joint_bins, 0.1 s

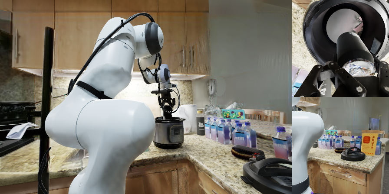R joints 30 20 0 -88 -2 118 22, 617 351 258, 17 3 -98, -18 98 0, 68. Camera -77 -273 334, 61 79 3, 79 -61 -2

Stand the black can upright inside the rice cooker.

128 130 128 124 128 134 128 83
